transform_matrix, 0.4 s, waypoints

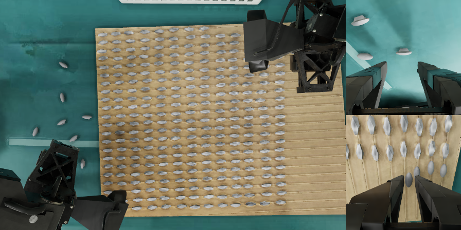R 143 -187 39, 9 3 -100, 99 5 9, 6. L -85 251 34, 11 32 -94, -93 36 1, 29. Camera -5 10 686, 5 3 -100, 1 -100 -3
right matrix: -0.055 0.995 0.087 0.143 0.998 0.053 0.029 -0.187 0.024 0.088 -0.996 0.039; gripper: 0.006
left matrix: -0.338 -0.934 0.115 -0.085 -0.878 0.356 0.319 0.251 -0.339 0.007 -0.941 0.034; gripper: 0.029

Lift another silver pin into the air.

right matrix: -0.055 0.997 0.063 0.139 0.998 0.054 0.014 -0.187 0.011 0.064 -0.998 0.033; gripper: 0.003
left matrix: -0.350 -0.926 0.140 -0.080 -0.863 0.377 0.337 0.258 -0.365 -0.003 -0.931 0.024; gripper: 0.028
